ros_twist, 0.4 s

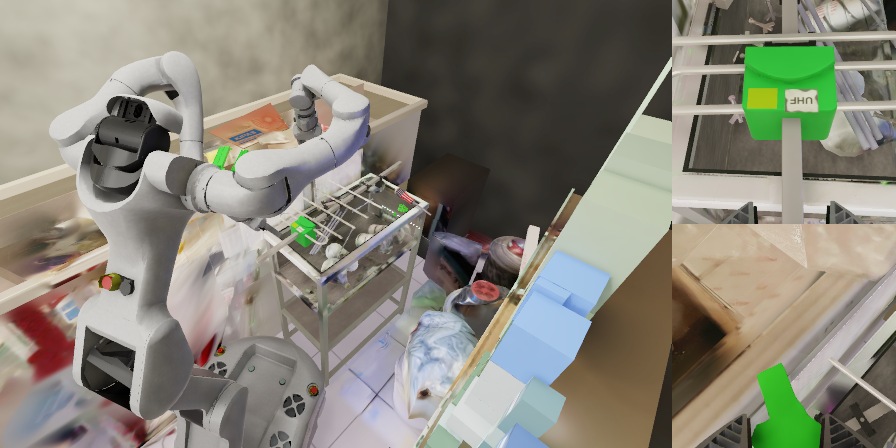R 676 -24 320, 47 17 -86, 33 -95 -1, 39. L 359 -10 137, 49 -20 -85, -37 -93 1, 38. Camera -416 -560 978, 70 27 -66, 37 -93 0

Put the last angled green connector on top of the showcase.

right_twist: {linear: {x: -0.047, y: 0.246, z: 0.000}, angular: {x: -0.01, y: 0.00, z: 0.24}}
right_gripper: {position: 0.000}
left_twist: {linear: {x: 0.000, y: 0.000, z: 0.000}, angular: {x: 0.00, y: 0.00, z: 0.00}}
left_gripper: {position: 0.040}
